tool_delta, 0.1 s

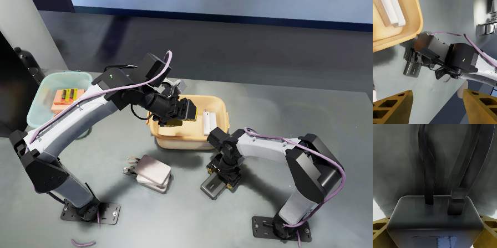R 159 847 332, -10 98 -14, 74 -2 -67, 71. L 14 545 392, 73 69 1, 67 -71 -22, 58. Camera 863, 2 82 57, 100 -3 0

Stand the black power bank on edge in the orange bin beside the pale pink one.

R501495493504500500459 L492493504500494498501
